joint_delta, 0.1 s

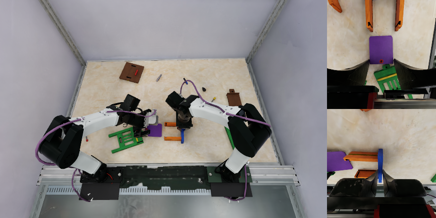R joints 43 99 64 -47 8 43, 223 -96 48, 18 0 -98, -2 -100 0, 13. L joints -31 89 44 -22 32 55, 230 92 36, 1 -64 -77, -100 2 -3, 77. Camera -108 -19 862, 48 3 -88, 0 -100 -3

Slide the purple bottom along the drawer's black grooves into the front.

R502500503504494450487 L502487497481516514488
